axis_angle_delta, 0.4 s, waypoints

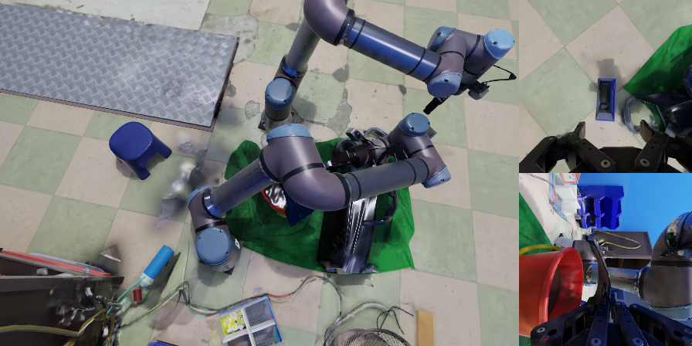R 247 34 292, -78 -62 -1, 0 -2 100, 4. L 577 450 249, 0 1 -100, -48 -88 -1, 88. Camera 171 -354 1132, -13 33 -94, 93 35 0

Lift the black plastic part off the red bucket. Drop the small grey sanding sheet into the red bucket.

right position: -0.6 0.1 -6.1; rotation: -0.14 0.56 0.81 1.4; gripper: 0.0
left position: 2.1 2.5 -4.8; rotation: -0.01 -0.07 -1.00 1.0
